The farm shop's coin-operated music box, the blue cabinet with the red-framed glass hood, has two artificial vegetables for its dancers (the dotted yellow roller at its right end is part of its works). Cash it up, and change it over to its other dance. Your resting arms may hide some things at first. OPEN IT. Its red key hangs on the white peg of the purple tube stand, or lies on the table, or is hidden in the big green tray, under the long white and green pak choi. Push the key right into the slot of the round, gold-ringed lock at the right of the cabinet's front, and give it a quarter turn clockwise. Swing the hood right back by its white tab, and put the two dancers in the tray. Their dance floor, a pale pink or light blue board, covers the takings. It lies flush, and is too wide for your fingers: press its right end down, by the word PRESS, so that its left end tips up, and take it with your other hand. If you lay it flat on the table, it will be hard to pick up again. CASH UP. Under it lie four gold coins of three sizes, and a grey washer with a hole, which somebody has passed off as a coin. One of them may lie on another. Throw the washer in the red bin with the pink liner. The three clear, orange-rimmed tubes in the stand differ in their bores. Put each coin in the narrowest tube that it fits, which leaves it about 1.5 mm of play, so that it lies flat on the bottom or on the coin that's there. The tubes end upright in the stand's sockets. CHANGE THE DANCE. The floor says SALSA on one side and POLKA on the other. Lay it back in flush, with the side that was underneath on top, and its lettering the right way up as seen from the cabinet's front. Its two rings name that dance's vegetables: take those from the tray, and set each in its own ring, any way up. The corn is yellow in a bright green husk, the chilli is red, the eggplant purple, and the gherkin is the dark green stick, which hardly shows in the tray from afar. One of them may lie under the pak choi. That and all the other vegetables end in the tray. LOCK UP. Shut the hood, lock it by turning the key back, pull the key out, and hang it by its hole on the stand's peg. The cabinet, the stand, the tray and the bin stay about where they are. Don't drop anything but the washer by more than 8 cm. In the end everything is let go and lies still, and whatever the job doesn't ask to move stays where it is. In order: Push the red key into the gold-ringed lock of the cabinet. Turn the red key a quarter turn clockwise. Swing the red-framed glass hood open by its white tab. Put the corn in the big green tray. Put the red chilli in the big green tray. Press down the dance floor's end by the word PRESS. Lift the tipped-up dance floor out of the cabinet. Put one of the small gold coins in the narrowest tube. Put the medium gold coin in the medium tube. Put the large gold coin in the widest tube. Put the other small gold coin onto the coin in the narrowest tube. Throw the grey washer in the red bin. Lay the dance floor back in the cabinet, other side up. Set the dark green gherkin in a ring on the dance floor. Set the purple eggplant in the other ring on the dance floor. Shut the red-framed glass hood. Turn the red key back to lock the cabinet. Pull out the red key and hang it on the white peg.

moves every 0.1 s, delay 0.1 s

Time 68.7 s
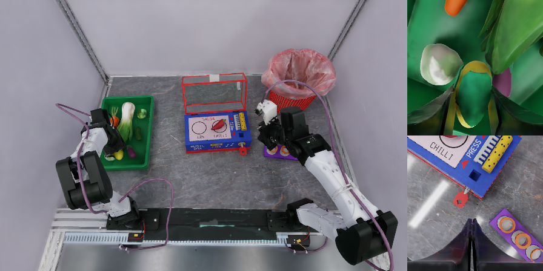C560 R542691357455564562579497561000 L401723362481594528585501553035

L500499500500501500511
L500499500500501500509
hold
L501479500
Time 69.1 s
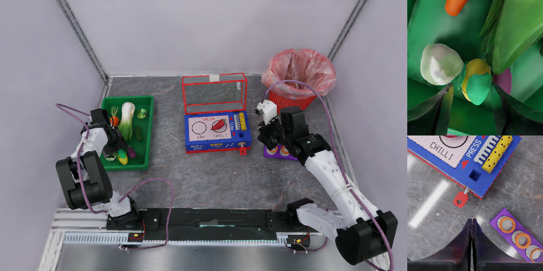C560 R542691357455564562579497561000 L401723362481594528585501553046

L501459500
L501441500
L502432499
L505434493
